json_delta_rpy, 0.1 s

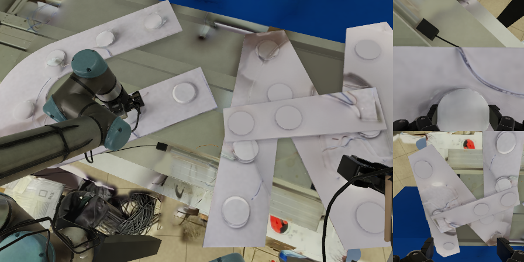R 372 -344 419, 49 -1 -87, 2 100 0, 87. L 466 290 18, 0 0 -100, -65 76 0, 72. Camera 198 -141 870, 31 20 -93, 33 -94 -9

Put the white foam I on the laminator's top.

{"left": {"position": {"x": 2.5, "y": -0.7, "z": 2.3}, "rotation": {"roll": -0.2, "pitch": 0.3, "yaw": 0.3}, "grip": 0.69}}
